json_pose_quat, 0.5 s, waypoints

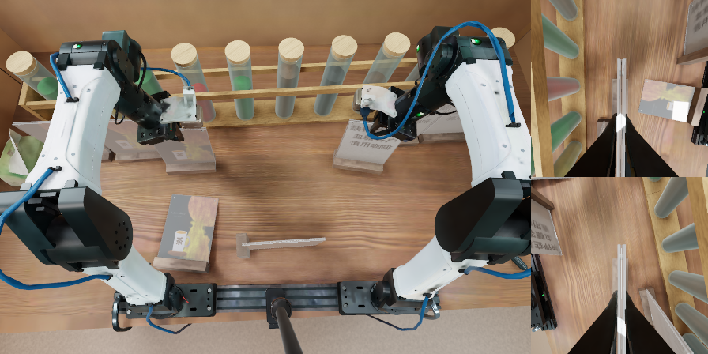R 355 -219 196, -1 35 -94, 98 -19 -8, 6. L 351 214 196, -2 -33 -95, -100 -6 4, 6. Camera 62 27 786, 31 -1 -95, -2 -100 0
{"right": {"position": [0.355, -0.219, 0.196], "rotation": [0.141, -0.765, -0.619, -0.111], "gripper": 0.006}, "left": {"position": [0.351, 0.214, 0.196], "rotation": [0.128, 0.722, -0.672, 0.104], "gripper": 0.006}}

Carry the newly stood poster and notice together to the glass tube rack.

{"right": {"position": [0.375, -0.204, 0.209], "rotation": [0.144, -0.695, -0.691, -0.135], "gripper": 0.000}, "left": {"position": [0.359, 0.226, 0.210], "rotation": [0.130, 0.711, -0.678, 0.130], "gripper": 0.000}}
